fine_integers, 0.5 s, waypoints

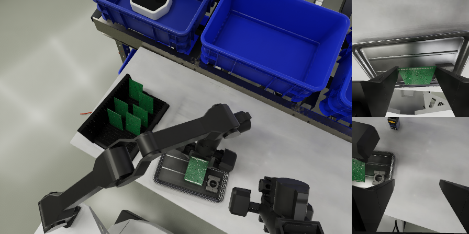R 278 -203 124, 45 10 -89, 23 -97 1, 78. L 312 -13 52, -24 1 -97, 1 -100 -2, 57. Camera 142 -1 770, 35 15 -92, 42 -91 1
27761,-20250,12365,-29881,-3501,-7365,7809,31220,-1252,5237,-31010,-265,3813,5738

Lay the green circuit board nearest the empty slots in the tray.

27766,-20249,12374,-29878,-3507,-7370,7801,31161,-1520,3410,-30715,-416,4114,4954
